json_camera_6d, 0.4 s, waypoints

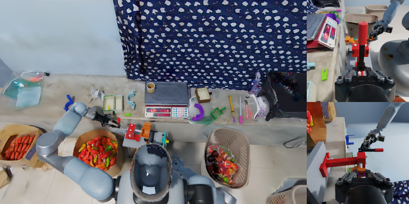R -59 275 1329, -76 -61 21, 16 -50 -85, 22. L -260 174 1340, 77 43 46, -17 84 -51, 24. Camera 1334, 0 -52 -85
{"right": {"position": [-0.059, 0.275, 1.329], "rotation": [-0.625, 0.620, -0.475, 0.156, -0.496, -0.854], "gripper": 0.022}, "left": {"position": [-0.260, 0.174, 1.340], "rotation": [0.610, -0.316, -0.727, -0.168, 0.845, -0.508], "gripper": 0.024}}

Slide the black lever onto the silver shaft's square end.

{"right": {"position": [-0.071, 0.271, 1.327], "rotation": [-0.623, 0.620, -0.477, 0.158, -0.497, -0.853], "gripper": 0.000}, "left": {"position": [-0.260, 0.174, 1.340], "rotation": [0.610, -0.315, -0.727, -0.168, 0.845, -0.507], "gripper": 0.000}}
